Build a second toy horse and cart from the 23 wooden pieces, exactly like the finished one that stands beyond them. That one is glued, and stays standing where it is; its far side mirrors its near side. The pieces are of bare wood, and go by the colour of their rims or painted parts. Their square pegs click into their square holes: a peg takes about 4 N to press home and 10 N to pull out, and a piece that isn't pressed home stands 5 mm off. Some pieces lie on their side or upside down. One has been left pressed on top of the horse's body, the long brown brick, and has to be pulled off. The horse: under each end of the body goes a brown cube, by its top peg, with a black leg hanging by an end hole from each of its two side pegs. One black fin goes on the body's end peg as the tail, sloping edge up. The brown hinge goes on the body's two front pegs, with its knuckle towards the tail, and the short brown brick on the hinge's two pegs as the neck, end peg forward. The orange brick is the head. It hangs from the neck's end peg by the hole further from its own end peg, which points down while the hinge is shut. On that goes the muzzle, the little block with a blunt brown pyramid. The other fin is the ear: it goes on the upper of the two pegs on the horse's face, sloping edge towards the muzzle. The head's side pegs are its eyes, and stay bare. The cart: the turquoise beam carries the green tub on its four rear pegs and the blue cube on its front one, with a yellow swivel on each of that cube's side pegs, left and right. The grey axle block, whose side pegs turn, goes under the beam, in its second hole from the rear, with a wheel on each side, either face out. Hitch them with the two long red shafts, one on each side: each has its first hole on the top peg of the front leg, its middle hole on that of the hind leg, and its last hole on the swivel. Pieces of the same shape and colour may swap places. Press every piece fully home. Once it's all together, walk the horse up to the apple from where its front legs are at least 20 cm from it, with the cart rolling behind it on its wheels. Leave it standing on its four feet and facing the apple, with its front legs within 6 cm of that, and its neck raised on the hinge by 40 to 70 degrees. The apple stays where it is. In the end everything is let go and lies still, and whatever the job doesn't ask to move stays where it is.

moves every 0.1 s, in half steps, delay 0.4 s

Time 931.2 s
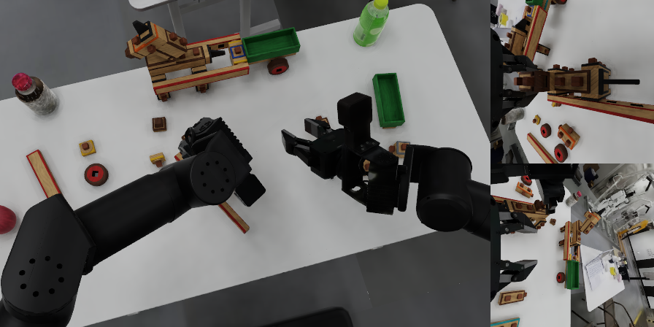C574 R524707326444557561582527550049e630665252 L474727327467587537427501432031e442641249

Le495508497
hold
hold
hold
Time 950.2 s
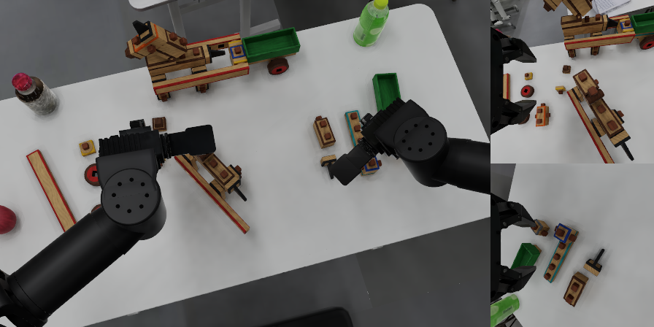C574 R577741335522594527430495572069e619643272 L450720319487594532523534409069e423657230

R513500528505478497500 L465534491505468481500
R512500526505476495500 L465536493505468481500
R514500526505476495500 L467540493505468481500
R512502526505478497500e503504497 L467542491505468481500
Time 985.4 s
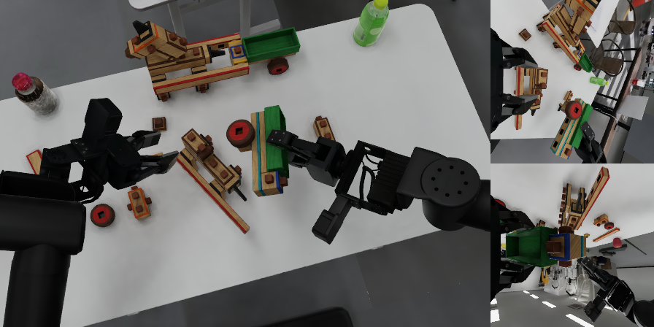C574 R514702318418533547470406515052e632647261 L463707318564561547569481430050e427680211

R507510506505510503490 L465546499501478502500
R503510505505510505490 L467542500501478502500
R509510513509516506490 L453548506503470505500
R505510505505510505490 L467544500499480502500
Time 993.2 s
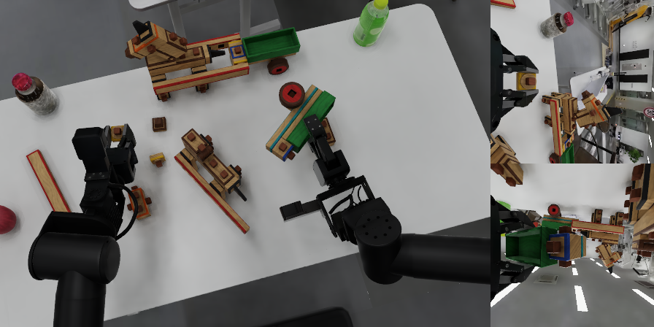C574 R533720335462498592493400495052e615676254 L438724333495549587600498507031e438693200

L574462492502518499490
L570470491502518499490
L545480495502512501490
L545484493502512501490
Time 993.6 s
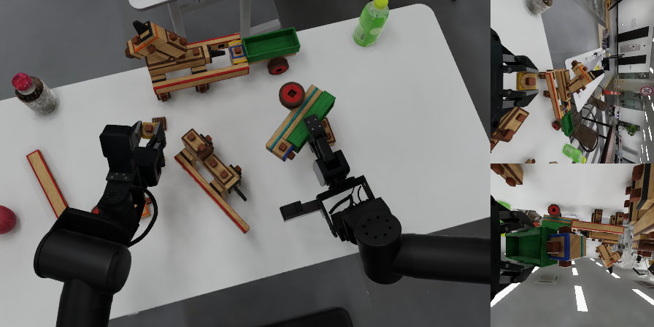C574 R533720335462498592493400495052e615676254 L457712330510548587599497490031e437692200

L560484491501514498490
L575480491501518498490
L549486496502512499490
L547492496502512499490
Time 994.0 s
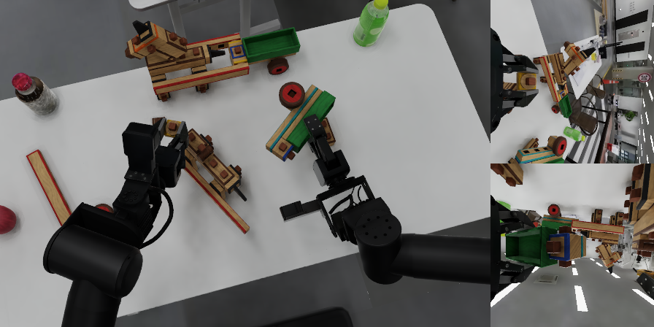C574 R533720335462498592493400495052e615676254 L468707328519547586598497480031e437692202

L562496491502516501490
L577494489502518499490
L549494494502512499490
L547498494502512501490
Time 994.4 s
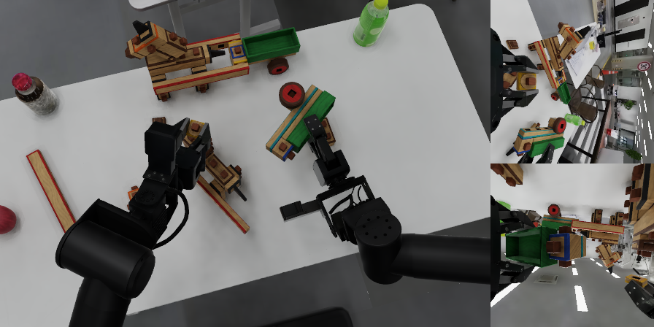C574 R533720335462498592493400495052e615676254 L481705327529546584595496470031e438692204

L560500493502516501490
L577502489501520498490
L547502494501510498490e514504508
L547500494502510499490
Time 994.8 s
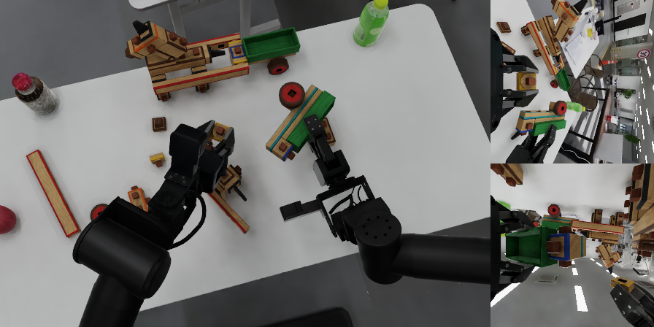C574 R533720335462498592493400495052e615676254 L491704325536545582592497461031e440692206

L562504491502516499490
L569506489500518500490
L539502494500510500490
L532502496500508500490
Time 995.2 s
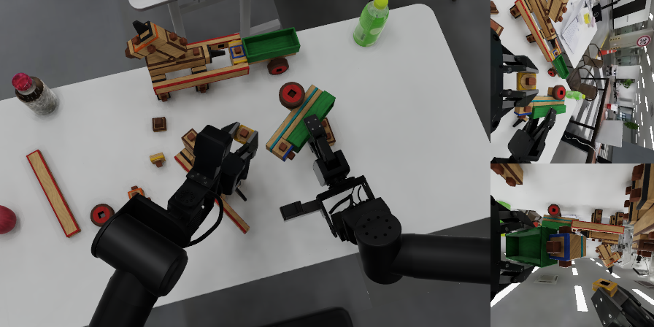C574 R533720335462498592493400495052e615676254 L503704324544544578588496452031e442692208

L534508496500508500490
L538506496502508499490
L530506495502508499490
L519504497
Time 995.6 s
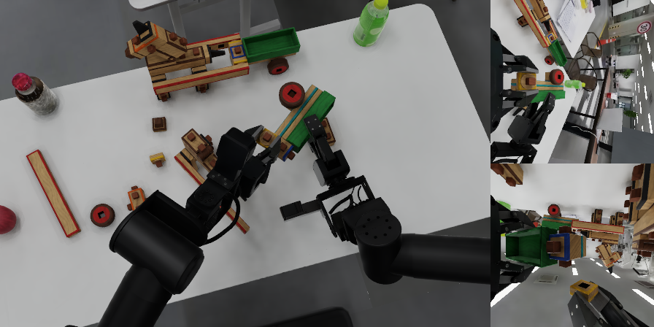C574 R533720335462498592493400495052e615676254 L514705322552544573583496444031e444692210

L508508500
L504512501
L502516499
L505518497e491496502
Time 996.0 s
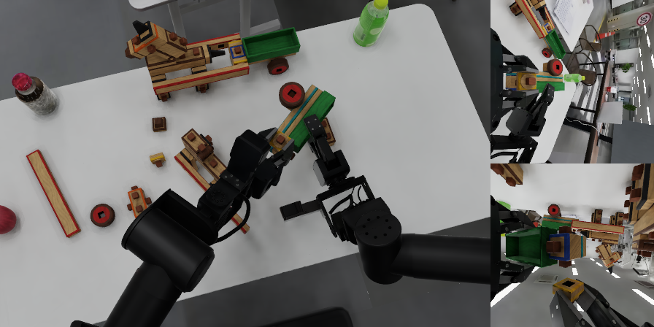C574 R533720335462498592493400495052e615676254 L519706321556543571580496440031e445692211

L505518497e491496502
L500516500
L500508500
hold
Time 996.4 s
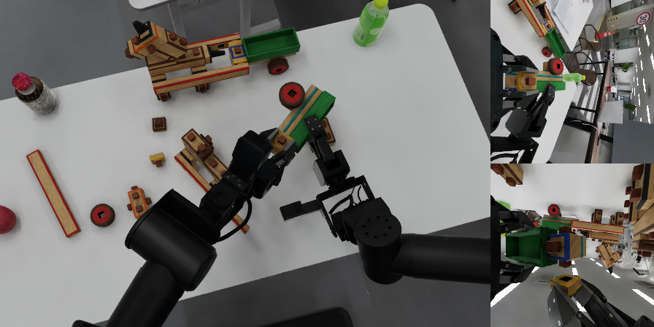C574 R533720335462498592493400495052e615676254 L521709321556542571579496439031e445692212

hold
hold
hold
R501500502
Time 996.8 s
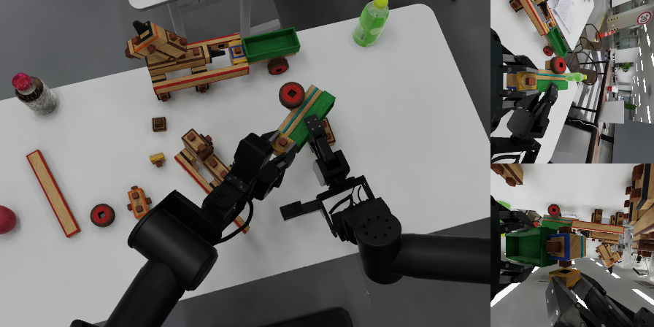C574 R533720335462498592493400495052e616676254 L521710321556542571580497439031e445692212

R501496502
R502492501
R502492501
R502496501
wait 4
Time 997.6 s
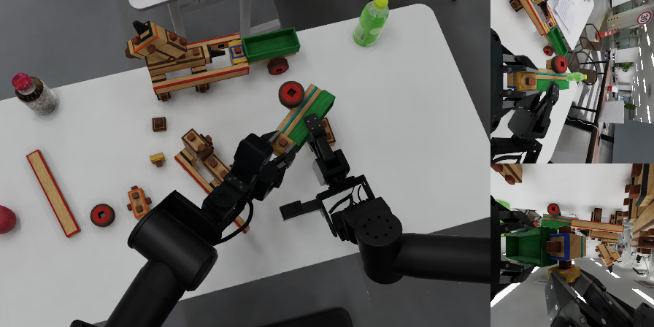C574 R533719335462498592493400495052e616676255 L521711321556542571579497439031e445692211

hold
hold
hold
R502504501498498499490
R502508499
R501502498
R500500500
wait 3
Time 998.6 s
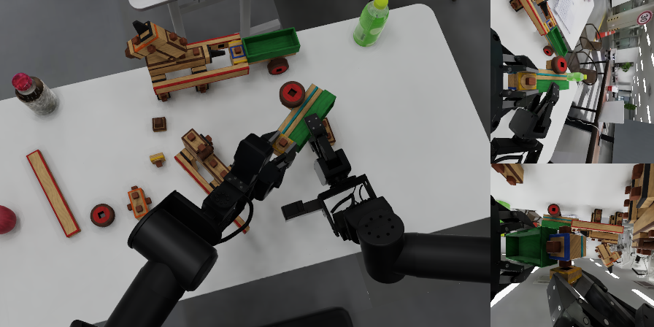C574 R533720335461499592493400495052e616675255 L521711321556542571579497439031e445692211

hold
R498500499
R499500498
R499498498
R501496498
R500496500
R500494500
R500494500
R500494500
R500488500
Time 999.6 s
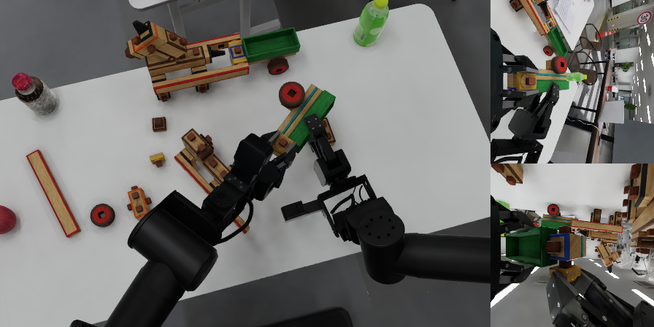C574 R533719335461499592493400496052e617675255 L521711321556542571579497439031e445692211

R498482501
R498478501504500499490
R498480501
R498478501
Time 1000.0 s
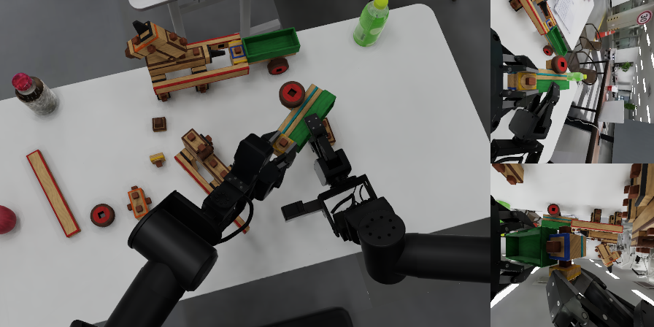C574 R533719335461500592492400496052e617675255 L521711321556542571579496439031e445692211

R496474501
R498474501506502500490
R498468501509504498490 L496502501
R493474504508496502490 L496506501
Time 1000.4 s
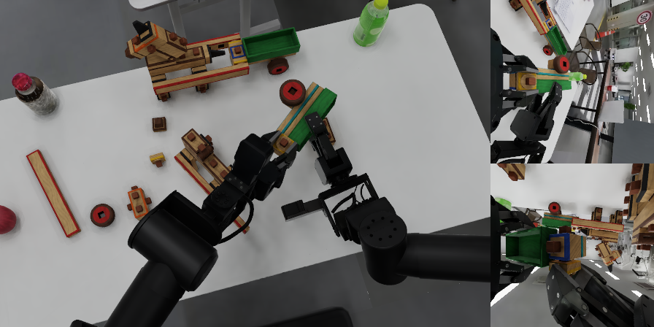C574 R533716335461500592491400496052e617674255 L521710321556542571579496439031e445692211

R488478507509490506490 L494508500
R491484504504494507490 L494510500
R494486500498502506490 L494510500
R496494499 L496510499
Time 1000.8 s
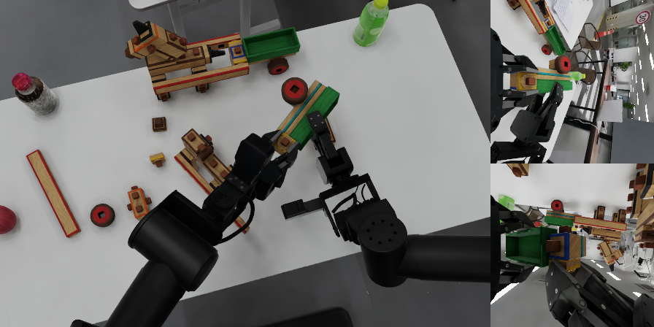C574 R534714335463499593490401495052e618674256 L521709321557541571579496439031e445692212

R494500498499500502490 L496510499
R494506498 L496510499
R496504499 L496508499
R496506499 L498506499
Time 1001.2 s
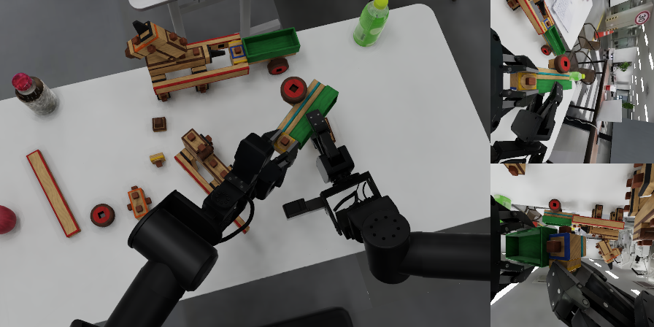C574 R533715335461499592492400495052e618673256 L521709321557541571579496439031e445692212

R499508498500500500490
R499512498
R501514498498502499490
R501512498 L499496502
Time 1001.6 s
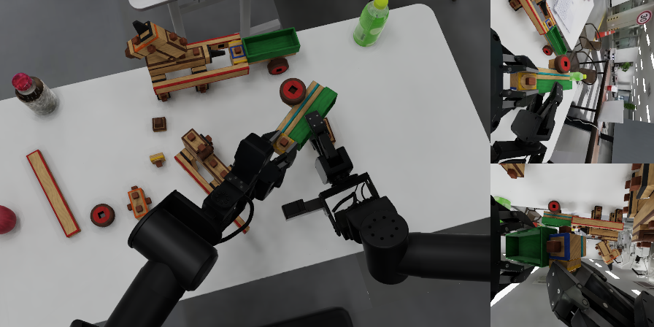C574 R533716335461499592492400496052e618674255 L521710321556542571579496439031e445692212

R502508499 L502492501
R502506499 L502492501
R502506499 L502492501
R504506499 L504494501
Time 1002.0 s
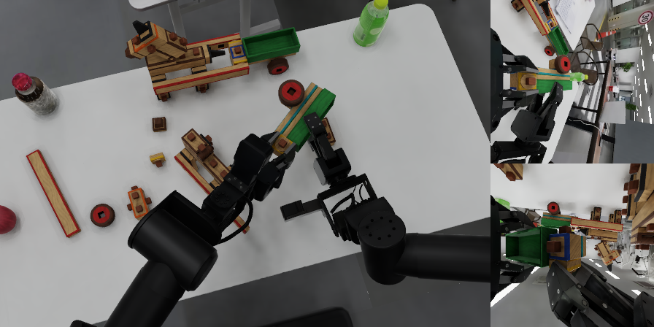C574 R532717335461499592492400496052e617675255 L520712321556543571580496440031e445692211

R504506499 L504494501
R502506499 L502494501
R502506499 L502494501
R502506499 L502494501
R502506499 L502494501
R502506499 L502496501
R502504501 L502496501
R502504501 L502496501
R502504501 L502496501
R502504501 L502496501
R502504501 L502496501
R502504501 L502496501
R502504501
R502506501
R500502500 L500500500500500500519
L500502500500500500519
L491496487500500500516
R494486500 L472512472495500505505
R497486497497498510490 L459512469492500508500
R500490492492496516490 L452512471489500510500
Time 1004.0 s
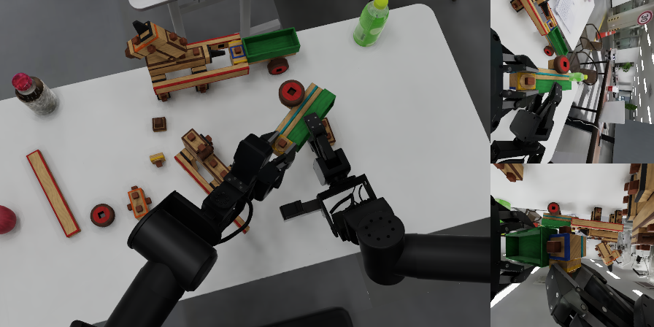C574 R533718335462500592492400497052e617675255 L521710321556541571579497439038e444692211

R506496485484496523490 L438510476486502515521
R507498479478494527490 L427512479485504519521
R507494479478494527490 L419516487484506521514
R511494480479496526490 L417532485482506522500
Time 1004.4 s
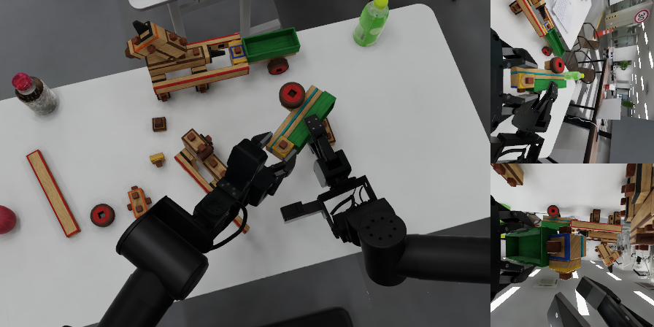C574 R533718334461502592497400501052e619674254 L517705317557542570578497438049e439690210

R505494487487496517490 L440530493487502517500
R505494489487496517490 L440536491487502517500
R505496483481496524490 L432548482482506520500
R505492489489498518490 L437544490485502517500
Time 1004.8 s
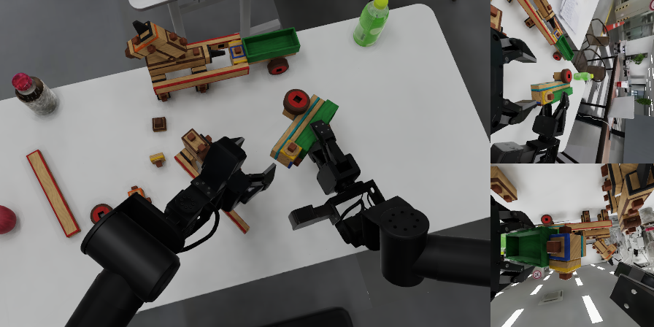C574 R535719330457509590513402516052e625672251 L506705313556554563575499434069e432685210

R505494487487496517490 L438544490486502515500
R505496483481494524490 L430554484483504518500
R507496489488498515490 L437546490487500517500
R505498489487498517490 L439544486487502517500
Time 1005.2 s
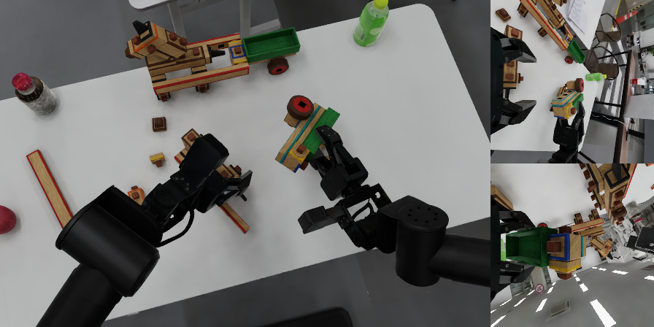C574 R536719327453513587526408528052e630669248 L495708311552564556572503430069e425678211

R503496482481494524490 L430552482483504518500
R507498489488496515490 L435544487485500517500
R509498490488498515490 L437544488485502517500
R505496483479496524490 L428552481483504518500
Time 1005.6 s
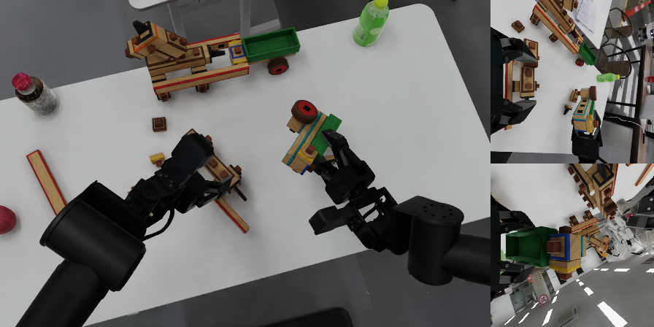C574 R537720324449517585537415538052e633668246 L487713309549571550568504427069e421674212

R507498487485496517490 L435544487488500515500
R509498490487498517490e511498482 L439542486488500515500
R506498483481496524490e513498481 L428550481483502518500
R507500487488498515490 L436544485486500515500
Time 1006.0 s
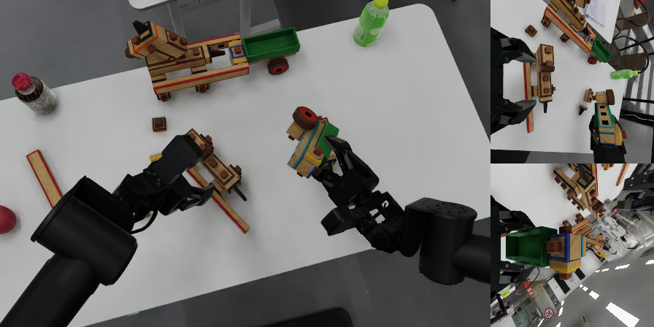C574 R538720321444519581547427550052e636666244 L477719307544579542564505423069e417669212

R509500488488498515490 L435542487488500515500
R506496483481496524490 L426548483485504519500
R507500489485496517490 L436540483488500515500
R507500489485496517490 L436540483488500515500
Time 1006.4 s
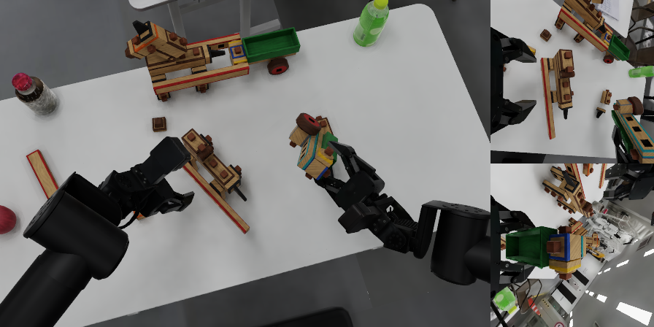C574 R540720318439521577555441559052e639664241 L467726305538586534560505420069e414665213

R506496483482496522490 L425548480485502519500
R507498487488498515490 L432540484488498515500
R505500487487496517490 L436538483488500515500
R506498483481496524490 L425546480485502519500
